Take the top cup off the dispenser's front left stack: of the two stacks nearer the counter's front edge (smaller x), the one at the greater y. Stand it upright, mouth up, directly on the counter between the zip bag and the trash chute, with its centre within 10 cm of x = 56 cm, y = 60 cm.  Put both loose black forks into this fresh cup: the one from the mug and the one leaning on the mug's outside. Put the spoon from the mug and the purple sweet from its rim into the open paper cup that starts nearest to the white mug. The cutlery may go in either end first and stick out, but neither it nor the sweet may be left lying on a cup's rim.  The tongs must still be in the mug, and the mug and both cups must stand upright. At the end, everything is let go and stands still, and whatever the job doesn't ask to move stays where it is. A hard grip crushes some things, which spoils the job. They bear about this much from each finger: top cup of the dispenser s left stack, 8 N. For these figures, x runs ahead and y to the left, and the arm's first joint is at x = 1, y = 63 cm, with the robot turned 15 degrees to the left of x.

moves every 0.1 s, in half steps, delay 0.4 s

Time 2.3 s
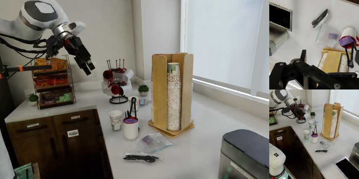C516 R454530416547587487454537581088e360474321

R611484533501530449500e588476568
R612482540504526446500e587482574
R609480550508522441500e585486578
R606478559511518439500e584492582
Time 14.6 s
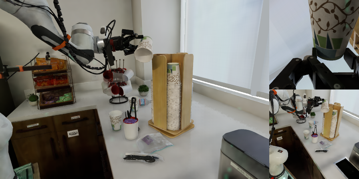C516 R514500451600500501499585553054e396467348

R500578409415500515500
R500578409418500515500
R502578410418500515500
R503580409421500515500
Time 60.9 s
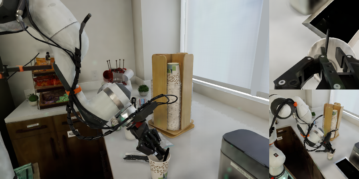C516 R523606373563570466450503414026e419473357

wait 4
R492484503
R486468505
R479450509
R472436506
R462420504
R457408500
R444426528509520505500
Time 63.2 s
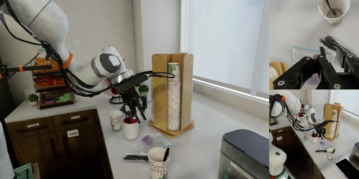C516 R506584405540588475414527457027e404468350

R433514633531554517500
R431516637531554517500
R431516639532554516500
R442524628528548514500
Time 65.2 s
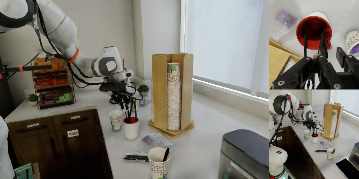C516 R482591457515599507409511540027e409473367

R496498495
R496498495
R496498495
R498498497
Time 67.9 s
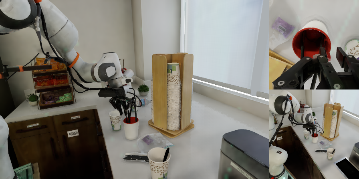C516 R480598453513599504409511540027e410474369

R516512508505500496500
R516512508505500496500
R516512508505500496500
R512512506
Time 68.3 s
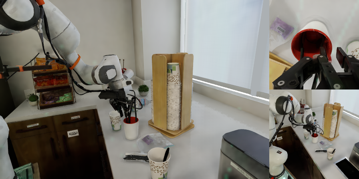C516 R481601453513599504409511540027e411475370

R508510504
R502506503
hold
R497498502
R498496501
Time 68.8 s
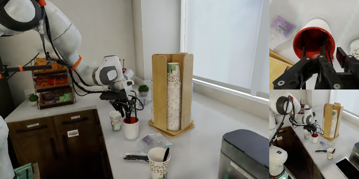C516 R482601454514599506409511540027e412475370

hold
R502496499
R502496499
R502496499
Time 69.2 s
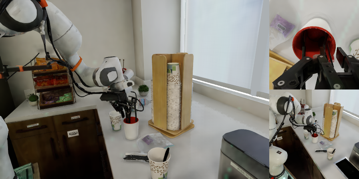C516 R483603454515599506409511540027e412476371

hold
hold
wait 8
R498500497500500500472
R498500497500500500472
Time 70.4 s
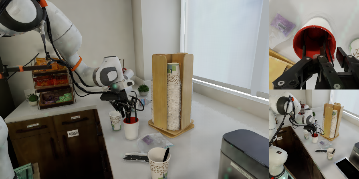C516 R483602454515599506409511540027e412476371

R498500497500500500476
R498500497500500500486
R498502497500500500495
R498502497
hold
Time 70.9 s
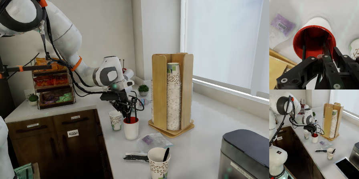C516 R483602454515599506409511540009e412475371

hold
hold
hold
hold
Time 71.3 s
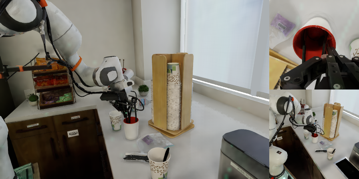C516 R483602454515599506409511540003e412475371

hold
R498484501
R497468502
R495440504
R494416502
R497394500
R497380500
R502374499
R503374500
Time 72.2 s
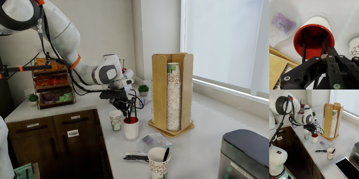C516 R482598454515599507409512540003e411474369

R520400464500492503497
R536426429501482504497
R551452393504474505497
R555468372506470508497
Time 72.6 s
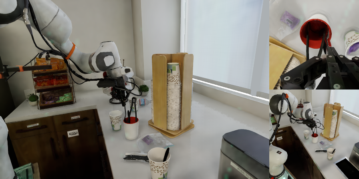C516 R482584454516598507409512540002e406471362

R551480363507470510497
R546484363509470508497
R543486369510470507497
R542488371510470507497
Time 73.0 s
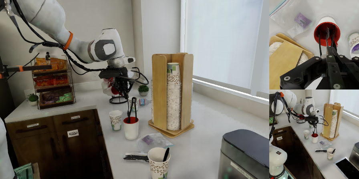C516 R489570443516598508407513534002e402468353

R545490372510470507497
R546492373510472507497
R549496374510474507497
R552500377510476507497
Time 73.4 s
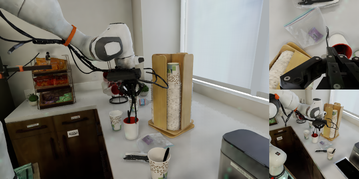C516 R498568422513598512403510524002e400467345

R554506377509478505497
R558510379509480505497
R552518407508484504497
R547524433505488504497
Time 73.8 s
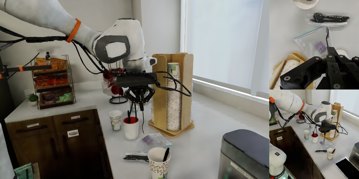C516 R507568397509598516401508511002e399467338

R538518473504492502497
R530510500501494502497
R527500512
R527494515
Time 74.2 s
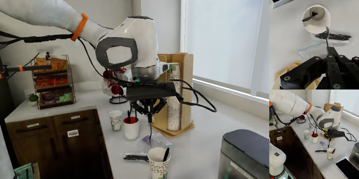C516 R513571379507598520400506504002e400467335

R527492515
R524490514
R520494513
R512498509
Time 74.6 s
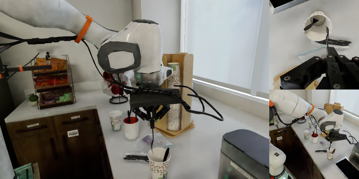C516 R514574374505598520400505503002e402467336

R505500504
hold
hold
R498498497
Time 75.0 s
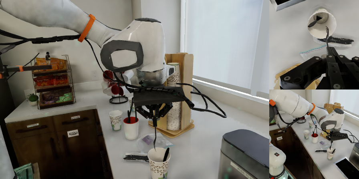C516 R516573375506598521400506502002e403467337

R496498498
R496498501
R496498501
R496498501
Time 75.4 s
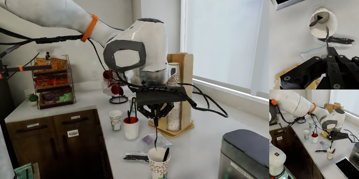C516 R518573376505598521400505501002e405467339

R496498501
R496498501
R496498501
R496498501
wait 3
R497502500
R497502500
hold
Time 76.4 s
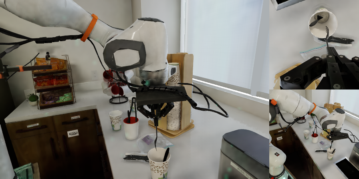C516 R518573375505598521400505501002e404467338

hold
hold
hold
hold
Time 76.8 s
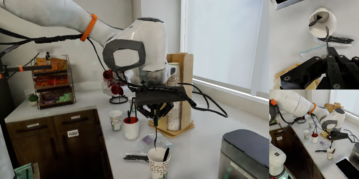C516 R517573375505598521400505501002e404467338

R504522499
R507544500
R507574500
R514596499
R518614497
R519622495
R521608494
R522590493496498495497
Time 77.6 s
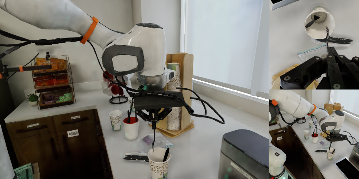C516 R515578376503597522400503501002e405468339

R522562493496498495497
R522540493496498495497
R522524496496498495497
R520514497498500494497
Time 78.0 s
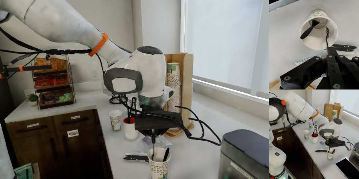C516 R515593376503597523400503502002e411469346

R522510499498500494497
R522510499498500494497
R520510497
R519510498
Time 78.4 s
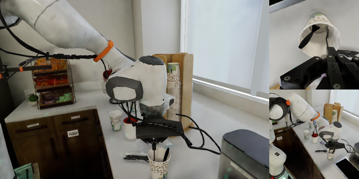C516 R515598376502597522400502501002e415470349

R516510498
R513508497
R510504497
R508500497
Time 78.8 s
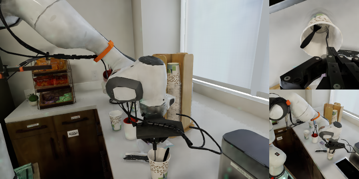C516 R516598376504597522400504501002e415471350

R505498496
hold
hold
hold
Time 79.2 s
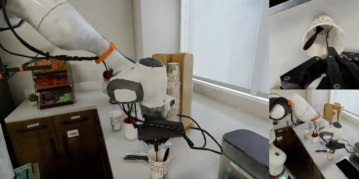C516 R517600376505598521400505501002e416471351

R497498502
R497498502
R497498502
hold
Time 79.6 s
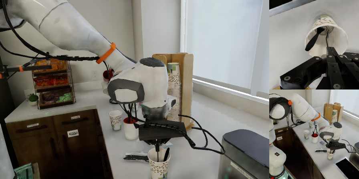C516 R518600375505598521400505501002e416471351

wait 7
R497498500501500502520
R497498500501500502520
R497498500501500502518
R497498500501500502508
hold
hold
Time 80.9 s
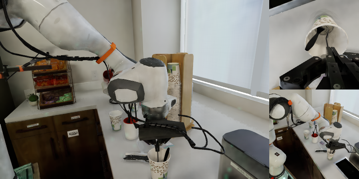C516 R518600375505598521400505501008e416471351

hold
hold
hold
hold
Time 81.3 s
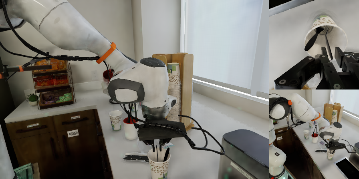C516 R518600375505598521400505501021e416471351

hold
R499484498
R499466496
R498444494
R499428488
R496412485
R493400485
R478426527496528495500
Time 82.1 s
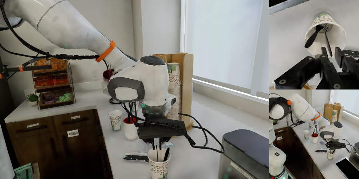C516 R518597376505597523400505501021e415471350

R464456571497552490500
R447486612496570485500
R442506628497572482500
R451512601498556484500
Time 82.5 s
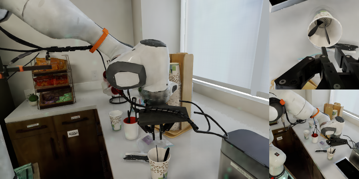C516 R518585375505597523400505501021e409469344

R457510591499556483500
R472506562502544486500
R471504570501550484500
R476504557502540486500
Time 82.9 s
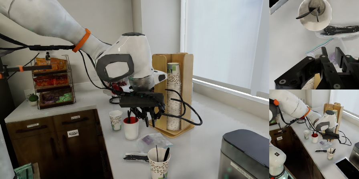C516 R513580389515597518405509531021e402467340

R471504573501546484500
R475506562502538486500
R471506578503546485500
R477510566503538488500
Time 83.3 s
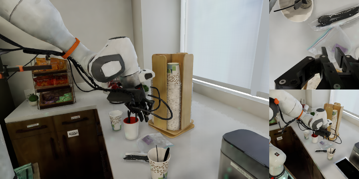C516 R508581400524596512416514552021e400467341

R472512585502546486500
R481514567501534489500
R476516590499544488500
R469520610497552487500
